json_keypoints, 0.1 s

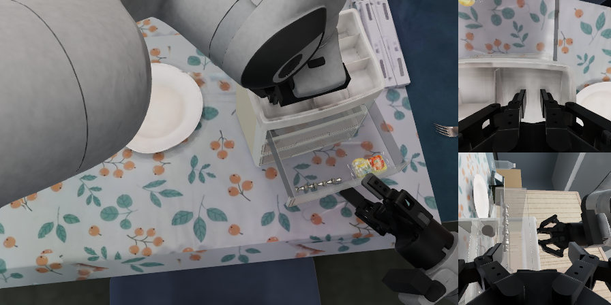R 288 -264 193, 67 73 15, -10 -10 99, 85. L 442 -159 214, 1 0 -100, -26 97 0, 20. Camera 109 -60 858, 34 -1 -94, -4 -100 0
{"right": {"points": [207.4, -351.1, 175.4, 293.3, -258.3, 141.2, 282.3, -269.3, 245.0]}, "left": {"points": [440.9, -158.5, 334.4, 437.1, -139.3, 214.3, 447.6, -177.9, 214.4]}}

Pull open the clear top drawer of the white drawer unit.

{"right": {"points": [208.3, -351.2, 171.5, 292.8, -257.5, 136.3, 282.9, -268.3, 240.2]}, "left": {"points": [435.6, -159.4, 321.2, 430.0, -139.8, 201.3, 440.7, -178.7, 201.2]}}
